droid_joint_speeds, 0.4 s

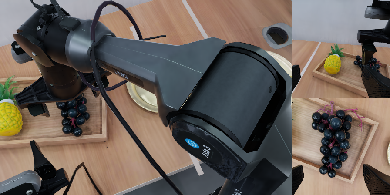R joints 35 99 -70 -1 61 31, 281 49 106, 11 5 -99, 11 -99 -4, 91. L joints -2 2 0 11 20 -16, 180 166 153, 96 7 -28, 9 -99 6, 92. Camera -30 8 654, 43 -16 -89, -34 -94 0

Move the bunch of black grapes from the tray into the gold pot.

[0.03, 0.02, -0.03, 0.01, 0.01, 0.02, 0.00, 0.00, 0.00, 0.00, 0.00, 0.00, 0.00, 0.00]
